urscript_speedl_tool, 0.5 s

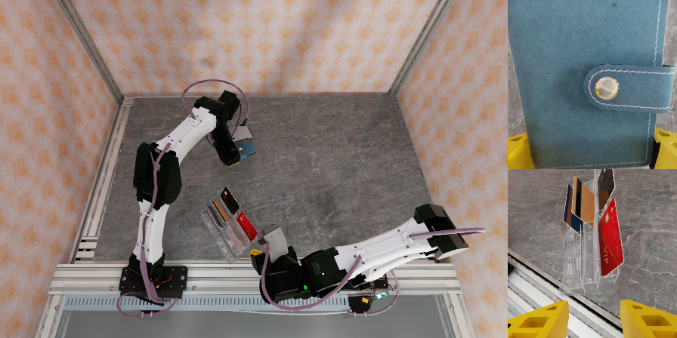R 21 795 208, -53 60 60, 82 20 53, 35. L -88 843 559, 13 99 7, 40 1 -92, 73. Camera 943, 0 86 50, 100 0 0

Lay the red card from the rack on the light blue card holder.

speedl(in_tool([0.000, 0.006, 0.002, -0.01, 0.01, 0.00]), a=5) # right
rq_move(161) # right
speedl(in_tool([0.001, 0.000, 0.000, 0.00, 0.00, 0.00]), a=5) # left
rq_move(168) # left
